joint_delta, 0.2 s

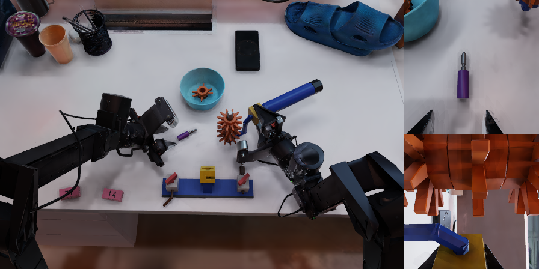R joints 19 123 44 81 -11 -91, 465 -91 93, 85 53 -1, 1 1 100, 34. L joints -14 110 63 -8 30 36, 421 124 37, 37 -60 -71, -85 -53 1, 40. Camera 17 -3 843, 46 5 -89, 5 -100 -3

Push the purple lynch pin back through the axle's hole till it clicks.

R500500500500500500489 L490519510513495493499
